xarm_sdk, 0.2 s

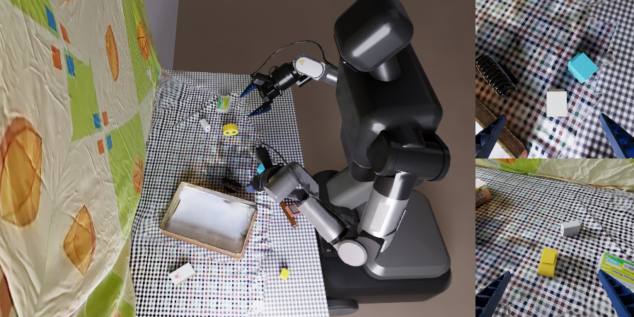R 340 -324 140, 78 20 -59, 27 -96 3, 101. L 298 11 99, 19 -53 -82, -93 -36 2, 101. Camera 413 694 1259, -2 -56 -83, -100 3 0
right.set_servo_cartesian([339.9, -323.8, 140.1, 177.5, -53.9, 17.6])
right.set_gripper_position(850)
left.set_servo_cartesian([298.0, 10.9, 99.4, 178.9, -34.4, -68.0])
left.set_gripper_position(850)

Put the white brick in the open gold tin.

left.set_servo_cartesian([291.1, 10.6, 92.8, 180.3, -31.6, -71.4])
